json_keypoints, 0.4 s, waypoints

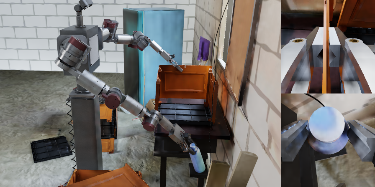R 673 -250 -52, 67 20 -71, -17 -90 -41, 52. L 599 385 266, 76 -5 -65, 0 -100 8, 5. Camera 510 -1777 851, -10 93 -34, 99 10 0
{"right": {"points": [592.7, -274.4, 33.7, 679.5, -218.3, -37.1, 667.4, -282.6, -66.5]}, "left": {"points": [508.6, 391.9, 344.2, 599.2, 373.0, 266.8, 599.2, 397.8, 264.8]}}

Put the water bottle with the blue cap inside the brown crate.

{"right": {"points": [592.6, -274.5, 33.5, 676.0, -236.8, -45.6, 670.9, -264.1, -58.0]}, "left": {"points": [501.3, 392.9, 329.0, 591.2, 377.3, 250.4, 591.2, 397.3, 248.9]}}
